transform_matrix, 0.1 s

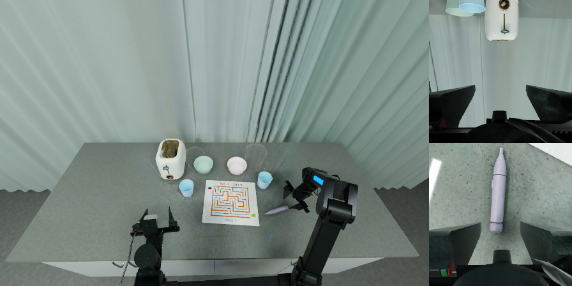R 338 -343 69, -1 29 -96, 95 30 8, 50. L 245 264 263, 100 5 -6, -5 100 0, 83. Camera -57 64 959, 69 -4 -73, -6 -100 0
right matrix: -0.312 0.950 -0.010 0.338 0.907 0.301 0.294 -0.343 0.282 0.082 -0.956 0.069; gripper: 0.050
left matrix: -0.058 -0.047 0.997 0.245 -0.005 0.999 0.047 0.264 -0.998 -0.002 -0.058 0.263; gripper: 0.083

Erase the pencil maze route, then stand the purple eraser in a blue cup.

right matrix: -0.213 0.972 -0.103 0.334 0.895 0.236 0.378 -0.343 0.391 -0.012 -0.920 0.061; gripper: 0.048
